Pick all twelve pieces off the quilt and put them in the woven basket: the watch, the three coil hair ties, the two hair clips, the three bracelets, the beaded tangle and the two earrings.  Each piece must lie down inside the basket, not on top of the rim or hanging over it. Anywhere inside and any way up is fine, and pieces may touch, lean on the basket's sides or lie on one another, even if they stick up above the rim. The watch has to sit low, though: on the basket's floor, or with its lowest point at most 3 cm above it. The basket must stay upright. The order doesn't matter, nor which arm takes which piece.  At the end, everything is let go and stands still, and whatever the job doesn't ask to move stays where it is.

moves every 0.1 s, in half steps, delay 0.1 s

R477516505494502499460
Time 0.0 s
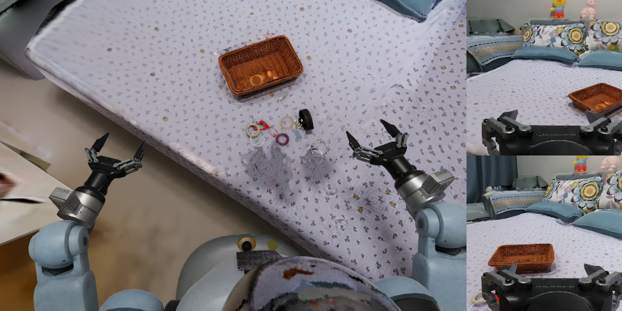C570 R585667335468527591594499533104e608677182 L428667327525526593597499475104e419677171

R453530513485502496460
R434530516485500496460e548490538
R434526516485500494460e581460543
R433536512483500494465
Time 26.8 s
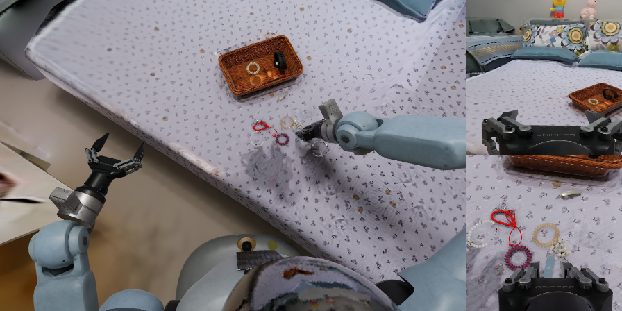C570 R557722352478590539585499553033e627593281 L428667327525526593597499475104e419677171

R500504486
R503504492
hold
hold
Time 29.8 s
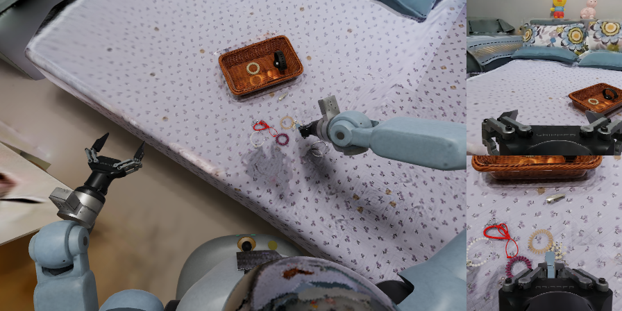C570 R555717357485589542594499535011e627596282 L428667327525526593597499475104e419677171

R478480570506500501490e479510525
R477484566504500501490e479514525
R476482570507500503490
R475482568
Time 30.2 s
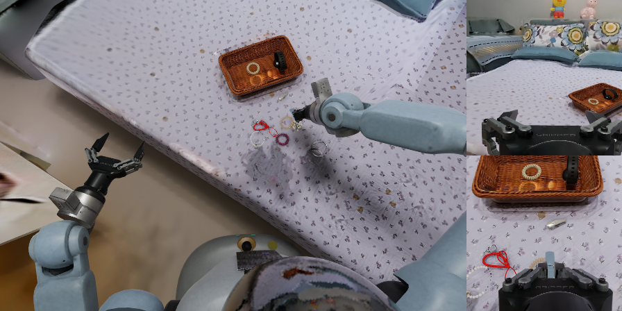C570 R550714369484588545593499536011e622597287 L428667327525526593597499475104e419677171

R477482568504502501490
R476482570506502501490
R477486566506500501490
R477488566
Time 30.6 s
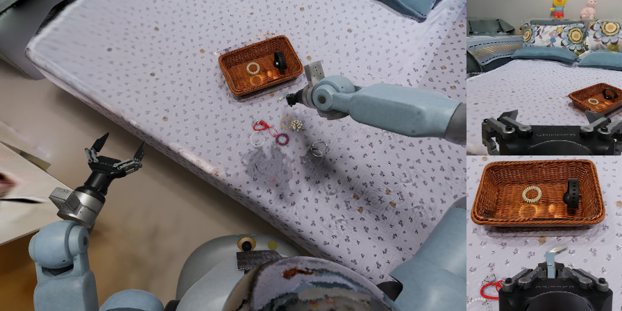C570 R545710382483586548594499535011e616597293 L428667327525526593597499475104e419677171

R478488570504500501490
R476488572507502503490e467520527
R478492570506502501490e467522525
R475496568504500501490
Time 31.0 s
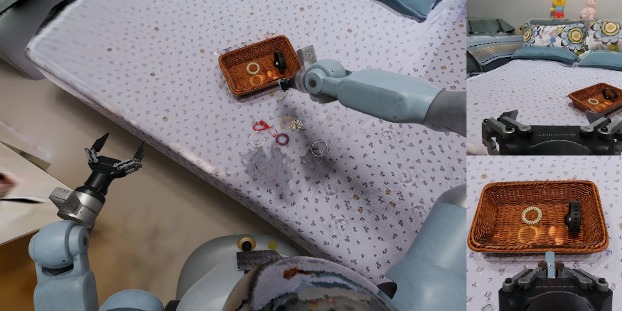C570 R540708395482584551594499535011e608600299 L428667327525526593597499475104e419677171

R476494570505500503490
R480498572
R480504570506502501490
R477512568506502501490
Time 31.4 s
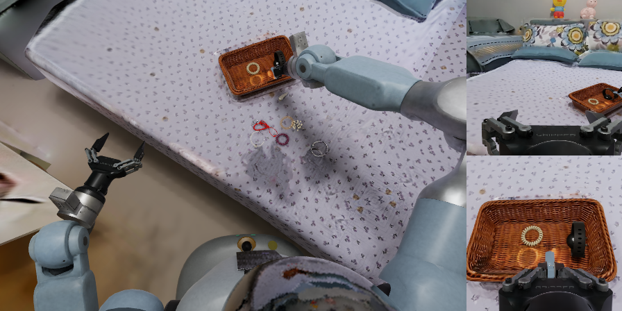C570 R535708408480582553593499536011e599604304 L428667327525526593597499475104e419677171

R479522566504500501490
R483530563506500501490
R486538559506502501490
R488544546
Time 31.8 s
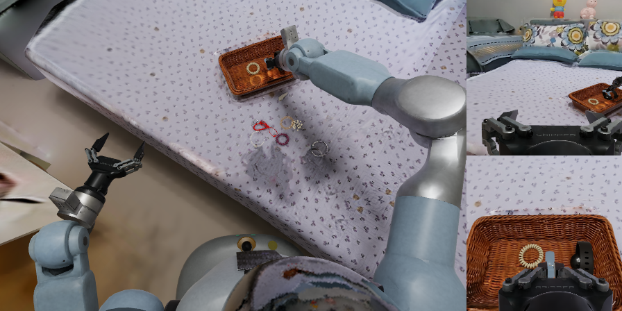C570 R529713421479580556593499536011e589611309 L428667327525526593597499475104e419677171

R493540537504502501490
R498532531
R500520516
R498514512
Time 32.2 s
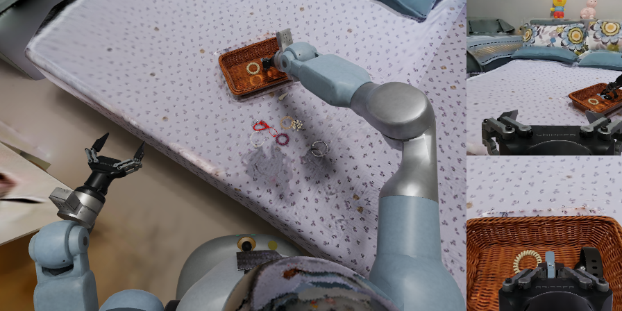C570 R527721427479579558594499535011e581619311 L428667327525526593597499475104e419677171

R498514514502500502490
R498518512
R497516508
R497512508
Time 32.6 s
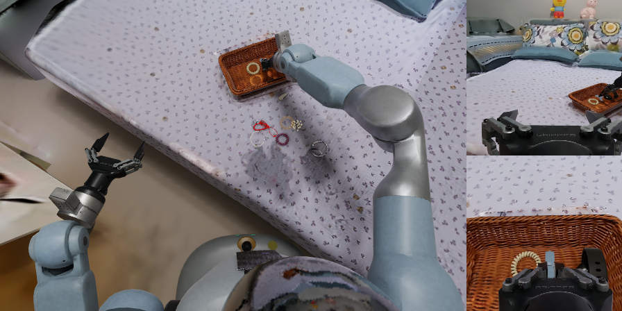C570 R527724429478578558594500535011e578623312 L428667327525526593597499475104e419677171

R497512508502500500490
R497512508
R495512509
R497506507502500500514e498518498
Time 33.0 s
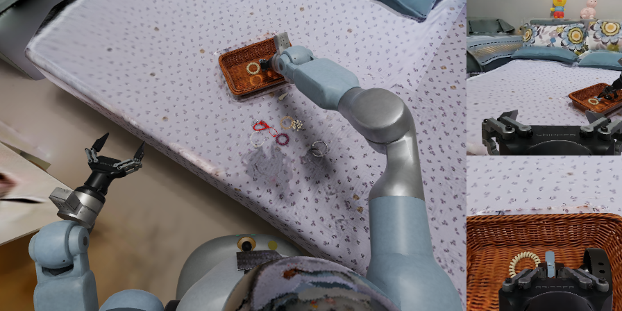C570 R526727431478578559594499535011e576626312 L428667327525526593597499475104e419677171

R501502504502500500514e506512497
R500500500500500502511
hold
hold
